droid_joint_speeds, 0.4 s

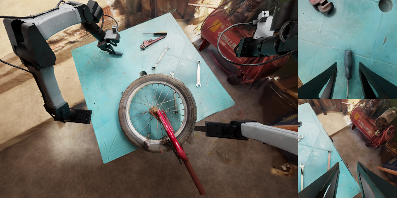R joints 10 77 69 -48 8 5, 346 -393 205, 57 -5 -82, 2 -100 7, 42. L joints -16 131 109 -62 24 73, 427 239 57, -3 -42 -91, -100 1 3, 51. Camera -11 -45 632, 23 7 -97, 10 -99 -5

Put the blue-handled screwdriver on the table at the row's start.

[0.31, 0.00, -0.43, 0.51, 0.20, 0.24, 0.58, -0.08, 0.06, 0.20, -0.19, -0.25, -0.07, 0.47]
